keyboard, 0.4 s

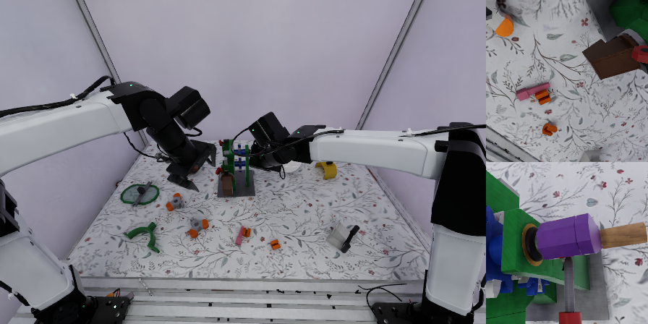R 40 416 464, -26 72 64, 94 34 0, 12. L -114 360 345, 28 95 16, 45 -28 85, 82. Camera 598, -1 67 74, 100 2 0

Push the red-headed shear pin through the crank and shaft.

R> a1 w3 x12 L> x1
